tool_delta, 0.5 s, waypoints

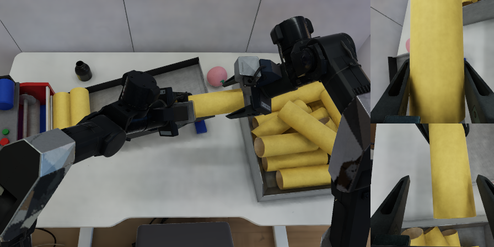R 108 584 370, -74 67 3, -4 -10 99, 75. L 16 640 381, 72 50 48, 14 56 -81, 54. Camera 863, 1 88 47, 100 -1 0

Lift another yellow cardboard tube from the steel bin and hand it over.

R425503441480486523501 L399492448534468454488
